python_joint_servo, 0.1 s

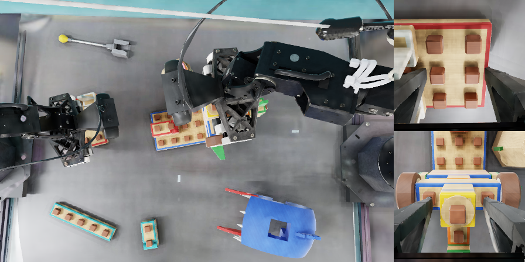R joints -17 5 7 8 65 -30, 97 -58 189, -5 26 -97, 98 19 0, 47. L joints 15 -10 56 1 30 -2, 59 252 30, 0 0 -100, -96 -28 0, 54. Camera -13 -23 721, 12 0 -99, 2 -100 0
right.servo_j([-0.294, 0.079, 0.115, 0.140, 1.143, -0.530])
right.gripper.move(0.047)
left.servo_j([0.263, -0.175, 0.982, 0.015, 0.519, -0.029])
left.gripper.move(0.054)

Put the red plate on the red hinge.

right.gripper.move(0.048)
left.gripper.move(0.050)
